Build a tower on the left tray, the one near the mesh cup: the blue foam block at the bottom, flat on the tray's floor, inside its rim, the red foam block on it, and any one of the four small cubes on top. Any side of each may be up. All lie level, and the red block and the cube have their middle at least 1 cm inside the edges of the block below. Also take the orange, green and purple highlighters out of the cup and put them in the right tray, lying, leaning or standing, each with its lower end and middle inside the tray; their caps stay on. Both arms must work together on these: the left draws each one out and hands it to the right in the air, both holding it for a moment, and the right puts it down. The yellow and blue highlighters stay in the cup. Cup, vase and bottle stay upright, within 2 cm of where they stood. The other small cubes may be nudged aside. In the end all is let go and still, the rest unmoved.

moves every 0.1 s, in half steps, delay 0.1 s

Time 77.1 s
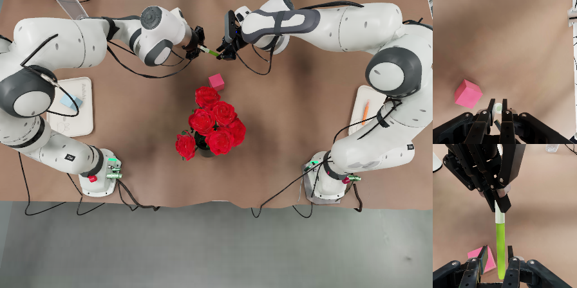C577 R501733408436577499499500600035e612626334 L486725410538587531539454580015e384618320

R485516508
R485516508
R487512507
R492508507
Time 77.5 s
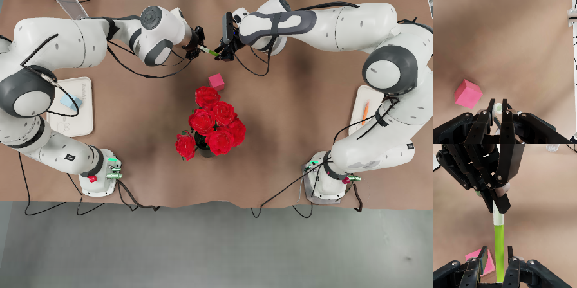C577 R500736408436577499499500600035e611628336 L486725410538587531539454580015e384618320

R496504507
R499500506
R500500504
R501500503501502498464
